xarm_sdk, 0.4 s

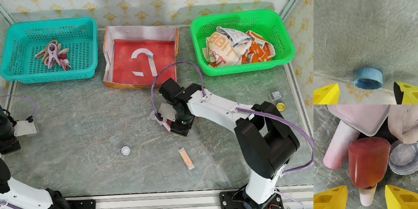R 272 -103 19, 0 0 -100, 92 -39 0, 41. L 250 520 24, -4 32 -95, -92 -39 -9, 58. Camera 1 -2 858, 39 -1 -92, -6 -100 -1
right.set_servo_cartesian([271.8, -102.5, 19.0, 179.9, -0.2, 66.8])
right.set_gripper_position(372)
left.set_servo_cartesian([249.8, 520.5, 24.0, -174.7, 18.0, -65.6])
left.set_gripper_position(534)

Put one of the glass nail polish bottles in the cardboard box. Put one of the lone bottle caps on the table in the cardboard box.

right.set_servo_cartesian([271.8, -102.4, 11.3, 180.4, 0.5, 66.6])
right.set_gripper_position(377)
left.set_servo_cartesian([248.9, 520.7, 13.3, -176.4, 17.5, -67.1])
left.set_gripper_position(529)
